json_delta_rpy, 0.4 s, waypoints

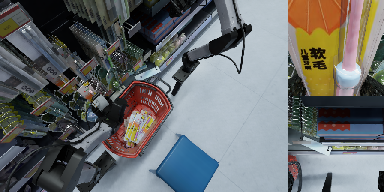R 190 -443 729, 48 0 -88, 0 -100 0, 94. L 235 140 523, 95 -1 -32, -2 -100 -2, 57. Camera -117 162 1239, 24 -27 -93, -75 -66 0

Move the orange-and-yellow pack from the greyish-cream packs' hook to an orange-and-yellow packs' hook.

{"right": {"position": {"x": -0.1, "y": 0.1, "z": 0.1}}, "left": {"position": {"x": 5.2, "y": 57.3, "z": 8.7}, "rotation": {"roll": 4.3, "pitch": -0.4, "yaw": -5.3}, "grip": 0.18}}
